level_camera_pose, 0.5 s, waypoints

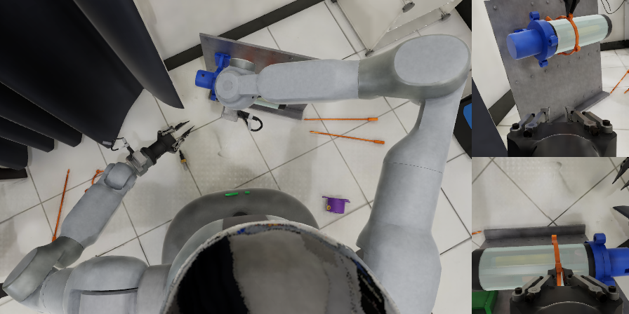R 11 899 381, 3 93 37, -97 -7 24, 9. L -163 1043 310, 69 28 67, 66 14 -74, 23. Camera 1268, 0 98 18, 100 0 0
R503725345503593537403493524009 L459761328569528567566514426023

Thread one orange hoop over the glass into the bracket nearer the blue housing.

R503724347498598520403493524000
